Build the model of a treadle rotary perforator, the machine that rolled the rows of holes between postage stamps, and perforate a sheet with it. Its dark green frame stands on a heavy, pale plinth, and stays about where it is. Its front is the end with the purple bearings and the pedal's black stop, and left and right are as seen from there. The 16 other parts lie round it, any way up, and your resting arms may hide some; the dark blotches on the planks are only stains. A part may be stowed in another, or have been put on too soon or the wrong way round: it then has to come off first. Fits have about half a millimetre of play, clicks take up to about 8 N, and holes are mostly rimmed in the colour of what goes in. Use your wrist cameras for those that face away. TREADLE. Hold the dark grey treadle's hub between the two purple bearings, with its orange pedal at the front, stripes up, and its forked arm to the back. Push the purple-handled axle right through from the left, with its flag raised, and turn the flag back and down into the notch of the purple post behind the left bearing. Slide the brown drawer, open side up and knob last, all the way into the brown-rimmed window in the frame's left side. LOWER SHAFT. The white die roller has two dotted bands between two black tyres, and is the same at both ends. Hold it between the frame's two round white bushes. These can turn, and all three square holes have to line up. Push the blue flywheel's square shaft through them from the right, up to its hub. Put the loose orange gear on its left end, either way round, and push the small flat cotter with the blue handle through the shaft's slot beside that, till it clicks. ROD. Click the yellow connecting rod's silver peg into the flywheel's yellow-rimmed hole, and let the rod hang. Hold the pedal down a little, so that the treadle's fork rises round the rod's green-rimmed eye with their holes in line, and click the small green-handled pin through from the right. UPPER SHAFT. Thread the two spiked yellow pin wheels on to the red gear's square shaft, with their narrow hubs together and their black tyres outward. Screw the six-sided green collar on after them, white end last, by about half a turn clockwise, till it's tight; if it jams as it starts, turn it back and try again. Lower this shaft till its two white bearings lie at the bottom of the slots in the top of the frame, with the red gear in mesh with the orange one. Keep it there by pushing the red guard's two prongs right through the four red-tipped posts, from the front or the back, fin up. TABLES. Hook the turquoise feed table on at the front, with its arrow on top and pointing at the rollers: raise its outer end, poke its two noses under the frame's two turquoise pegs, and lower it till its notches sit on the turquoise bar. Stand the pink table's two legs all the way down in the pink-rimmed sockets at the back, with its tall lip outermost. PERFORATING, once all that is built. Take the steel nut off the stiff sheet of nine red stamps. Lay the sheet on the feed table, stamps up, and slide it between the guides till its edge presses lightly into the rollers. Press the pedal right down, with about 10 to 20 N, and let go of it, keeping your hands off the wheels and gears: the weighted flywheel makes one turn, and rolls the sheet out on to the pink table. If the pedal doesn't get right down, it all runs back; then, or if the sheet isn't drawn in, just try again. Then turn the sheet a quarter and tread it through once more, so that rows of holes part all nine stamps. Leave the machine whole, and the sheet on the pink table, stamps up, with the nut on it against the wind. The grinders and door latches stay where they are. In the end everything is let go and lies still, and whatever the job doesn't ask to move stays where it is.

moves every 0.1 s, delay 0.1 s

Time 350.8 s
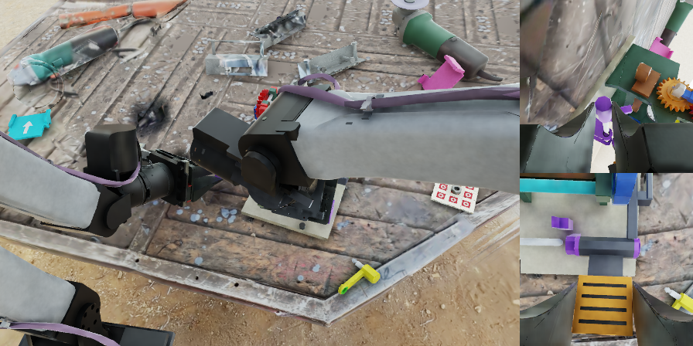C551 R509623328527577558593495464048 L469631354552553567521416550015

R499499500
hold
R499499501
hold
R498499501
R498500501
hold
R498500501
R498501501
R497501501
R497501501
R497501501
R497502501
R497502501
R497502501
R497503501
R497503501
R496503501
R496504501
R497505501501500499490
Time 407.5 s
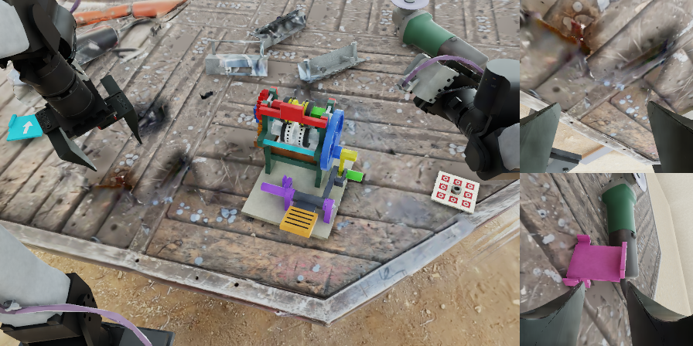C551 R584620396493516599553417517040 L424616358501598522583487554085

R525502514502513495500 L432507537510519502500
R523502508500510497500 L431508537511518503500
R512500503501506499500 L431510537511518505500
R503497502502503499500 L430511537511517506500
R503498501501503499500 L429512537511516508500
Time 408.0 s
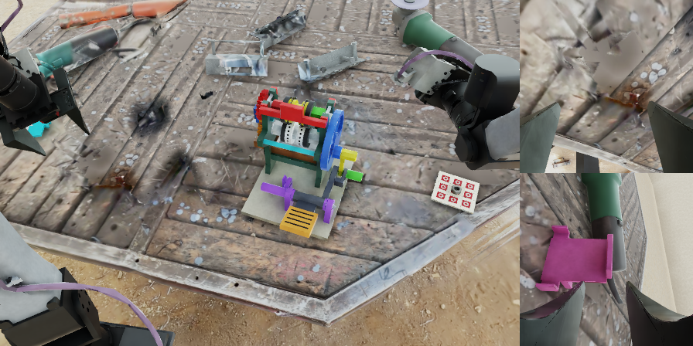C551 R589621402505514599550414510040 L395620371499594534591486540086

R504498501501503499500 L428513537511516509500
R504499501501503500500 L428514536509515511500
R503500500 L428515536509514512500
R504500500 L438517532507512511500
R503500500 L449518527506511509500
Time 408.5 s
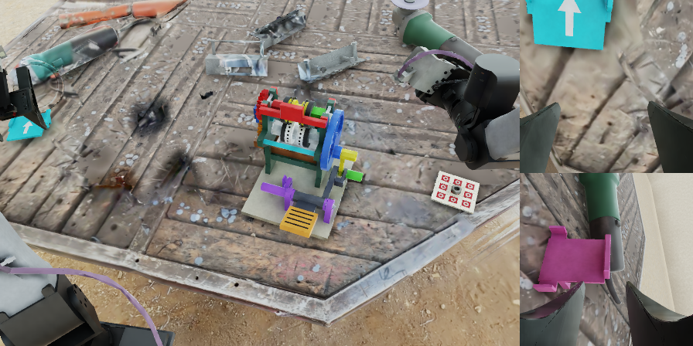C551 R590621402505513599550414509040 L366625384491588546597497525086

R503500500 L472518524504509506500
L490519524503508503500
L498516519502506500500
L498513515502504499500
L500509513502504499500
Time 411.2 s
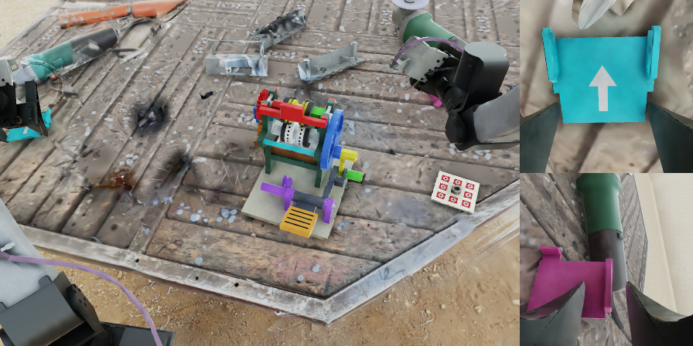C551 R590623413506514599551414509040 L357639396492586550599501515086

R506502502499501500500 L499500503
R503499501500502499500 L499500502
R504500500
R505500500
R505501500
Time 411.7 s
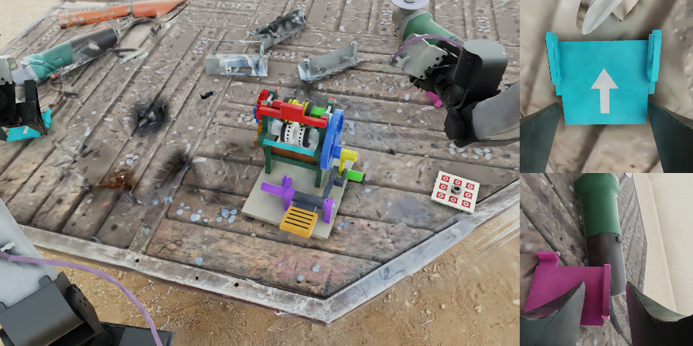C551 R591622414506513599551414508040 L356639396491586551599501515086

R505501499
R505502499
R505502499
R504502499
R504501499
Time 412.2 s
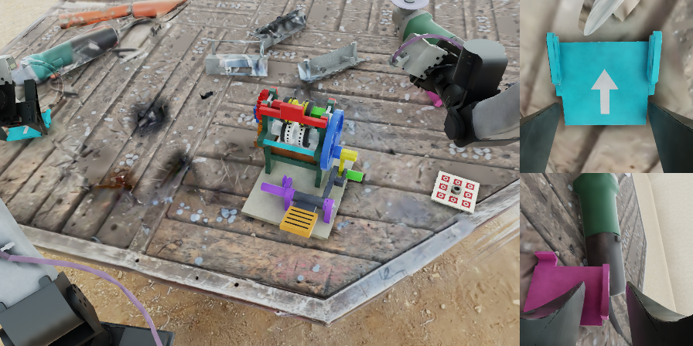C551 R591622414507513599551414508040 L356639396491586551599501516086

R503501500
R503501500
R502501500
hold
hold
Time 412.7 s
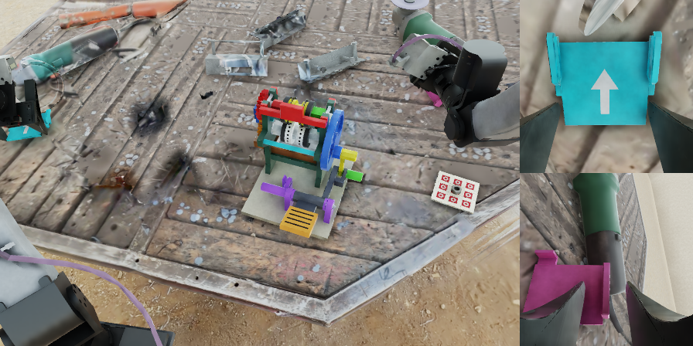C551 R591623414507513599550414508040 L356639396491586551599501516086

hold
R500500500500500500460 L501500500500501501460
R500500500500500500460 L501500500500501501460
R500500500500500500482 L501501499499501500460
R499502499500500501494 L501501498499500500460
R499501499500499501494 L500501498499500500460
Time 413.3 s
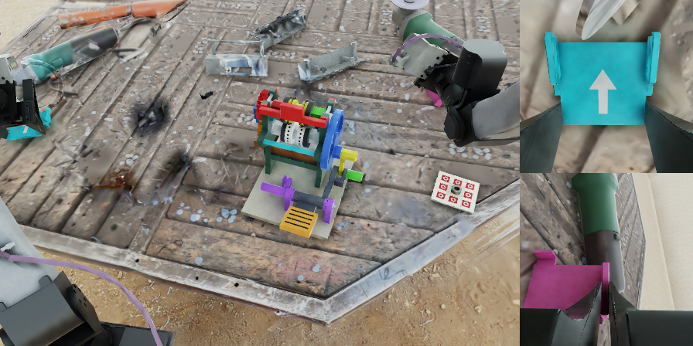C551 R591622414508513599550414508007 L357639397491585551599501515075

R499501499500499501494 L500501498
R499486499502500501494 L500486498501500501490
R500470499504500500494 L499472498502500502490
R497459499504498501494 L503463496
R493447499504496501494 L506454496503500502490
R485429496505493505494 L522455492503499501490
R479412494506491508494 L538456487504499499490
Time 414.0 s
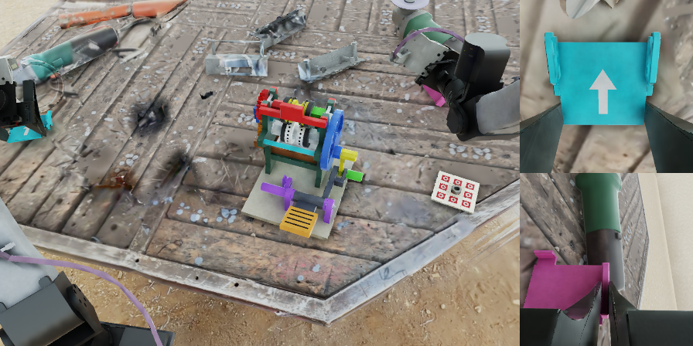C551 R591621413506518598550414513007 L359637394494588548599499515075

R469409495505487512494 L556458478503500498490
R461413497505484514494 L563462475502501497490
R446424492502478517494 L567464469500501496490
R434433485499474520494 L567465465498502495490
R426438480497471523494 L563465461497502497490
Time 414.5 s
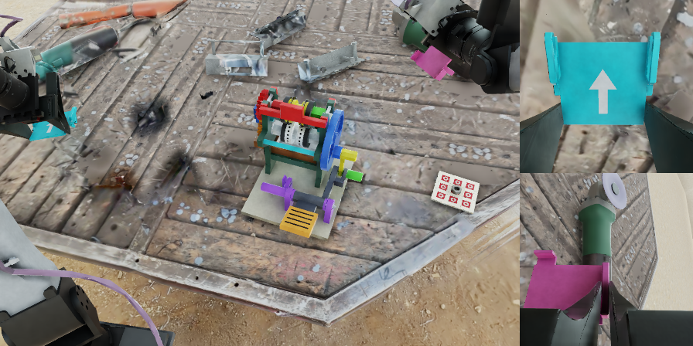C551 R581602411489527596559424528007 L384627384501590545599494510075

R423439478497471525494 L558466461497502499490
R422458479492471527494 L557467461496502500490
R421479479486471527494 L558468461496503500490
R422486476483471527494 L558470461496504500490
R422488475482471526494 L558471461496505501490
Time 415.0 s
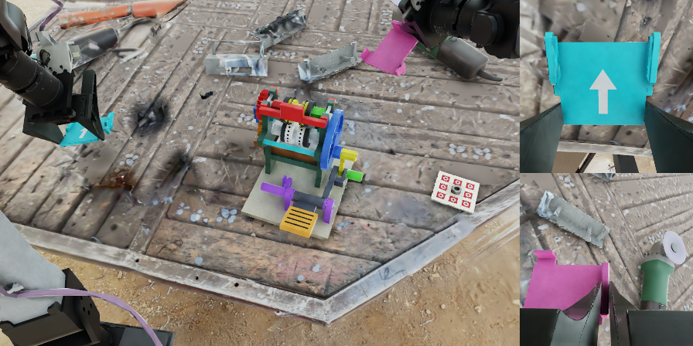C551 R555595404451533581564451559007 L411617368509593534599490502075

R423498473480472525494 L557472461496505502490
R424504472479472524494 L557474462496505502490
R430513472480474522494 L557471467498505503490
R437519474482476520494 L557467473501505503490
R453527472484482515494 L558474476499504504490
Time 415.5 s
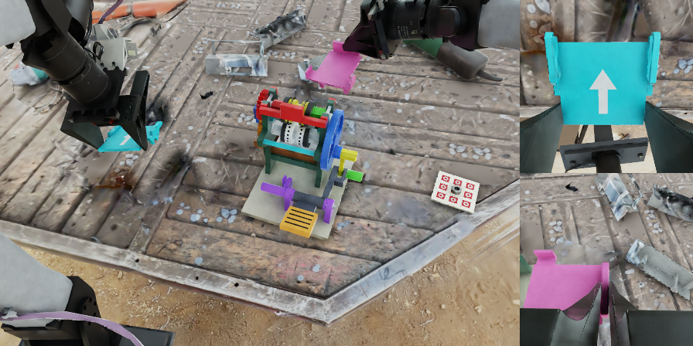C551 R528600396421533552551486585007 L439608352513597522599490486075

R466532470485487510494 L558479479499503505490
R479509473492491507494 L563483482500504504490
R486491477497494505494 L567485484501505503490
R490485483500496504494 L568490487502504504490
R492484486501496503494 L567493487502503505490
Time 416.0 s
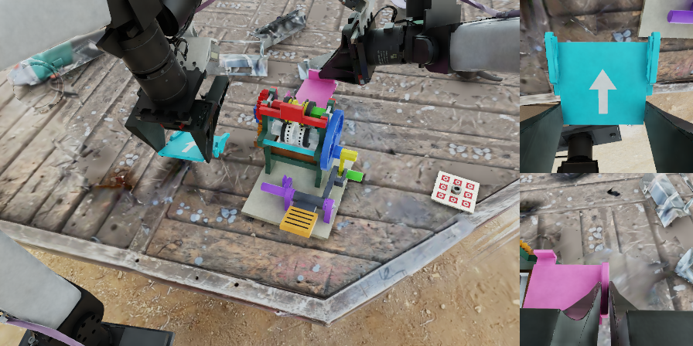C551 R519608390413530540542501591007 L469602341512598515595493468075

R492482487501496503494 L565497491503501505490
R492480488502496503494 L564500496505499505490
R492480488502497502494 L549502503506497504490
R493481488502497502494 L536502508506496503490
R494482490502497502494 L515499514505494502490
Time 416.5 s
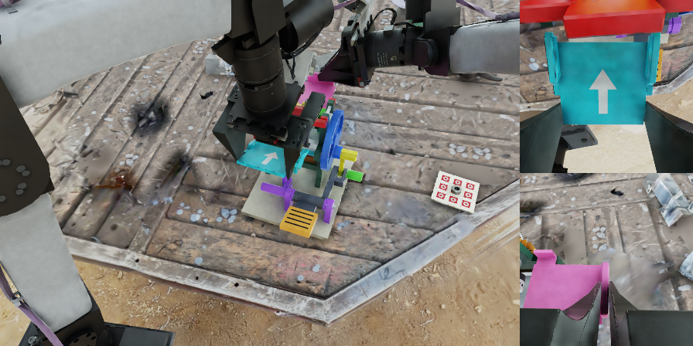C551 R518608389413529539541501591007 L497605336508599514591499458075

R495487493501498502494 L502496519505493501490
R496495494 L499494512504496501490
R499501498 L500493507504498500490
R502503501 L499494506504498500490
R502501502 L499494505503498500490
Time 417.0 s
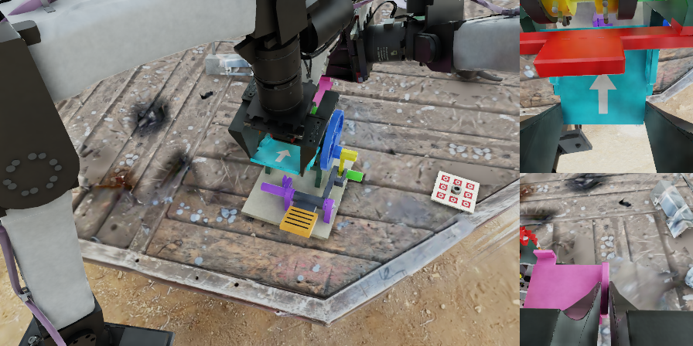C551 R516603386411527537538501592007 L500605338507599516592500460075

R502501502 L498494506503497500490
R502501502 L498494506503497500490
R502501502 L498494506503498500490
R502501502 L498494506503498500490
R502501502 L499495505503498500490
R502501502 L499496504
R502501502 L498497502
R502501502 L499498501
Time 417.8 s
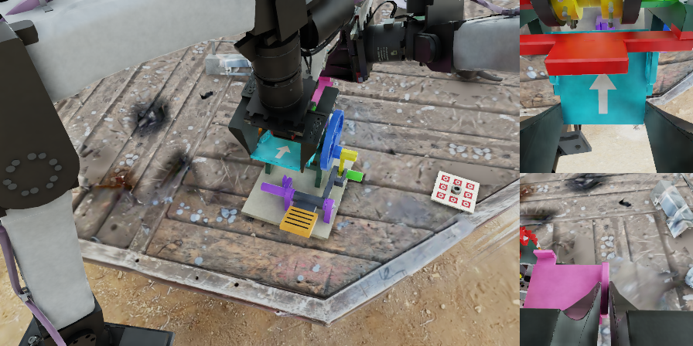C551 R516603386411527537538501592007 L500605339506598518592501462075

R502501502
R501501502
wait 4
L499499501
L499498502
L499498503500499500490
L500498505499498501490
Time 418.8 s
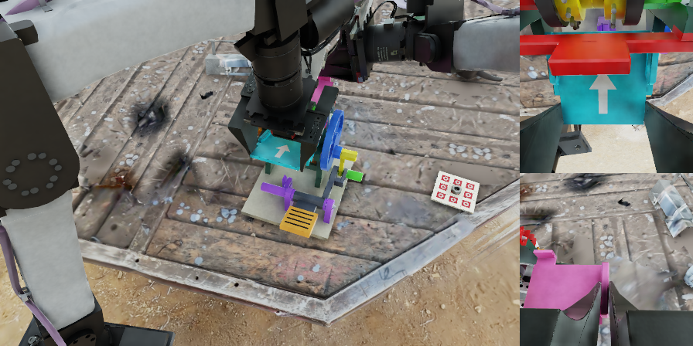C551 R516603386411527537539501592007 L500604339506598518593502462075

L500499505
L502502505
L501507504
L501508504
L500509503
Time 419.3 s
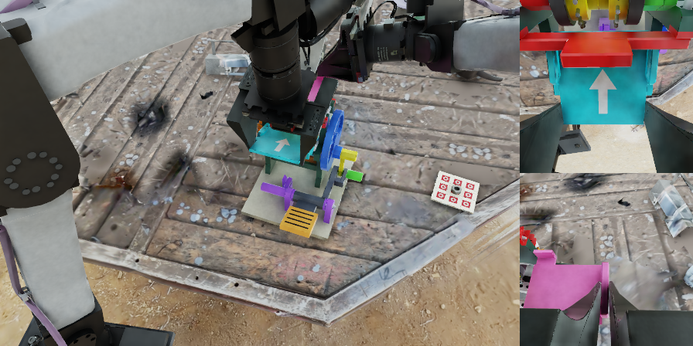C551 R516603386411527537539501592007 L500602340506598519593501463075

L500508503
L501508503
L501509504
L501509504
L500507503
L501505503
L501504503
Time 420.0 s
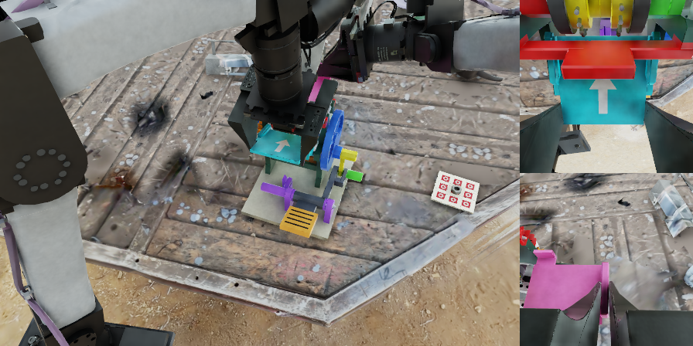C551 R516603386411527537539501592007 L500603341505598519593502464075

L501504502
L500503502
hold
hold
L501500501
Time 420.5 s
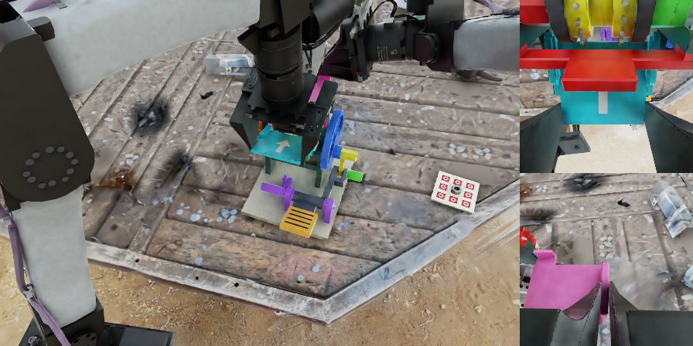C551 R516603387411527537539501592007 L500604342505598518593502464075

hold
L501501501
hold
L500501501
L500501502
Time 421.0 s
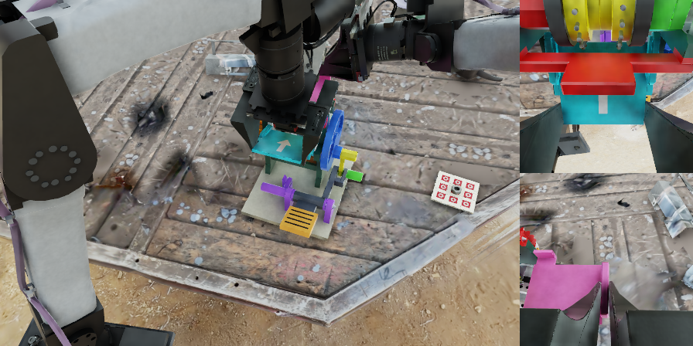C551 R516603387411527537539501592007 L501605342505598518593502464075

L501501503
L502501504
L502502504
L502502505
L502502505501501499490
L502502505
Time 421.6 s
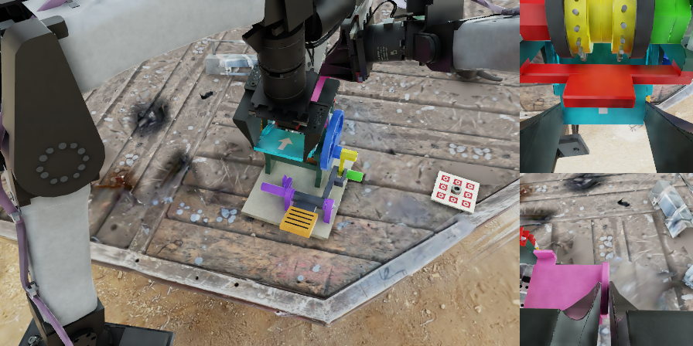C551 R516603387411527537539501592007 L501605344504598518594502465075

L502501505
L502502505
L503502506502501499490
L502502505
L501501503
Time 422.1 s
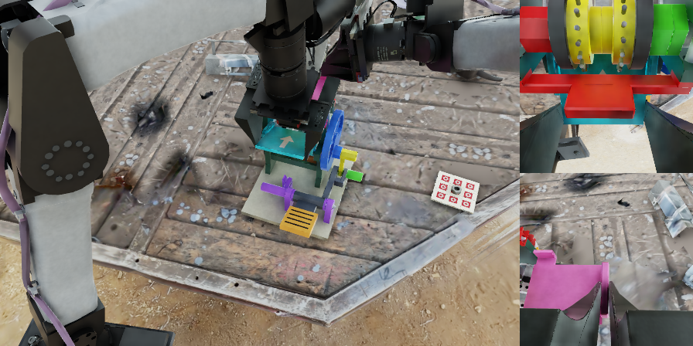C551 R516603387411527537539501592007 L502606345505598519594502465075

L501501502
L501501502
L501501502
L500501502
hold
hold
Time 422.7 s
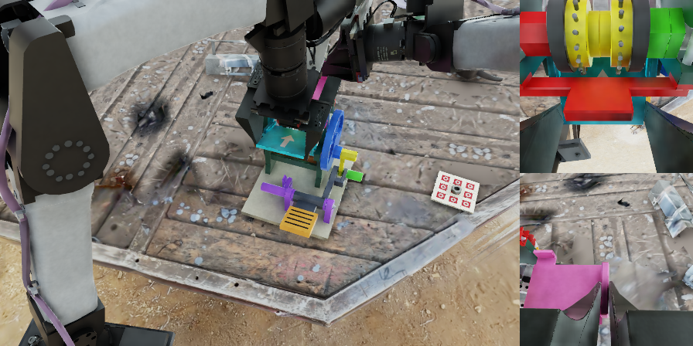C551 R516603387411527537539501592007 L502606346506598519593502464075

hold
hold
hold
L499499498
L499499498
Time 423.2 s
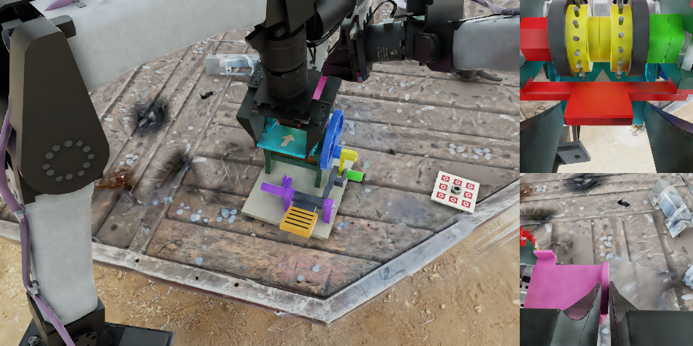C551 R516603387411527537539501592007 L502606346506598520593502464075

L499499498
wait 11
L500498497
L499497494500501500490
L499496491501502499490
L500496490
L500496493
L501499497504501499490
L502502499506501498490
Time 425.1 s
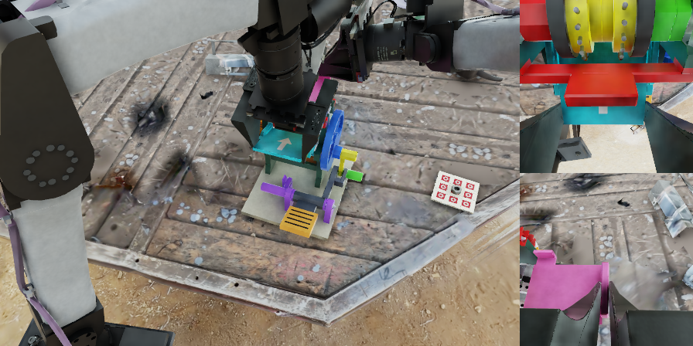C551 R516603387411527537539501592007 L501605344507598520593501463075

L502502500508501498490
L502502500509500498490
L502502500509500498490
L502502499509500498490
L502503499510500497490
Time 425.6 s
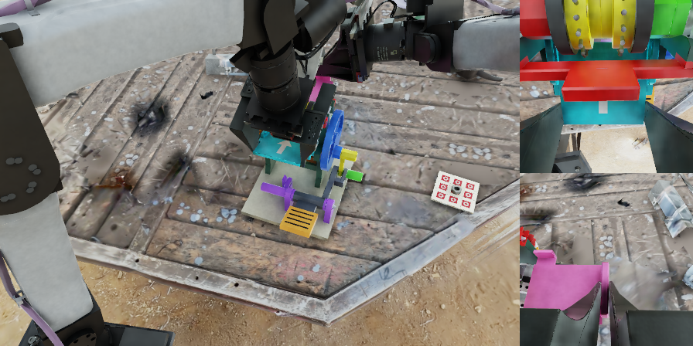C551 R516603387411527537539501592007 L501607343511595529593501462075

L502503499510499497490
L502504499510499497490
L502504500510499497490
L501505500509499498490
L502505500508499498490
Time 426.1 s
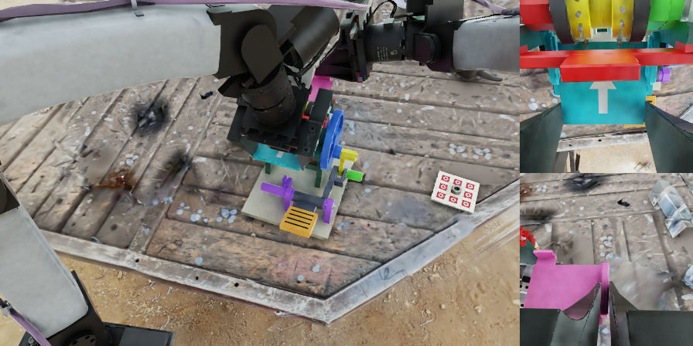C551 R516603387411527537539501592007 L501608343517590541593500462075

L503505503506498499490
L504505506504498500490
L505505509503498500490
L505505511503498500490
L506505510503498500490
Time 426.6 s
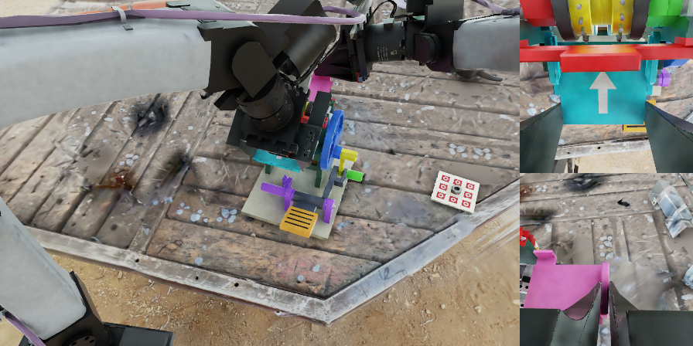C551 R516603387411527537539501592007 L501608343518587545593500463075

L500500500500500500490
hold
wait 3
L501499501499500501490
L501499501497500502490
L502498501495500503490
